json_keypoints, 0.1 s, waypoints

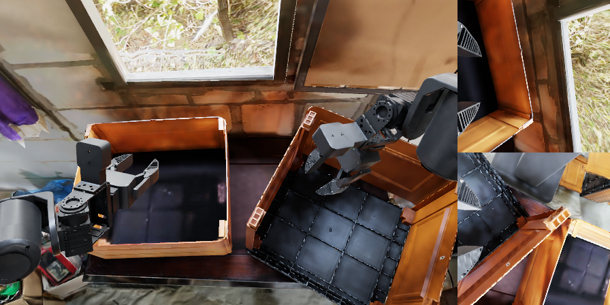R 415 -137 343, -17 41 -90, 92 40 1, 44. L 452 254 342, 77 -16 -61, -21 -98 0, 55. Camera 152 1 988, 45 8 -89, 4 -100 -6
{"right": {"points": [434.8, -186.1, 450.8, 385.4, -150.1, 342.6, 444.2, -124.5, 343.4]}, "left": {"points": [359.1, 273.6, 415.7, 443.8, 217.1, 341.8, 459.6, 290.8, 342.1]}}

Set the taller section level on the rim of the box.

{"right": {"points": [431.3, -198.5, 455.3, 382.0, -158.8, 347.5, 448.5, -135.8, 348.5]}, "left": {"points": [360.6, 275.4, 415.5, 445.8, 219.6, 341.8, 461.2, 293.5, 342.3]}}
